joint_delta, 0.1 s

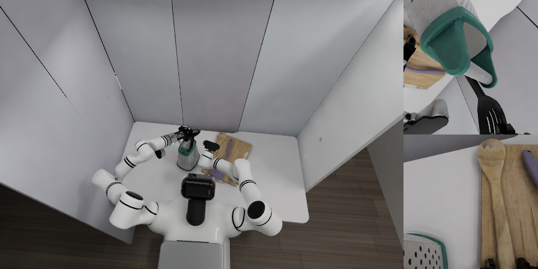R joints 72 120 -140 -40 -141 -62 265, 443 -63 31, 37 -11 -92, -30 -96 -1, 37. L joints -30 -87 103 106 127 48 23, 489 66 311, 67 -57 -48, 74 54 39, 4. Camera -186 -24 1324, 54 2 -84, 7 -100 2

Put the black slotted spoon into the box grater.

R500503502506497501499501 L508491505493506489506496
